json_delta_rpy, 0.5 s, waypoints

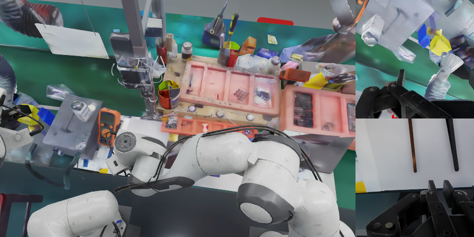R 231 257 60, 1 6 -100, -8 -100 -6, 17. L 244 600 424, 38 26 -89, -57 82 0, 87. Camera -12 38 1136, 42 6 -90, 15 -99 0

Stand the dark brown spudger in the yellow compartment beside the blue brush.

{"right": {"position": {"x": -5.9, "y": 35.6, "z": -14.7}, "rotation": {"roll": -3.7, "pitch": -5.4, "yaw": 5.3}, "grip": 0.20}, "left": {"position": {"x": 0.0, "y": -0.1, "z": 0.0}}}
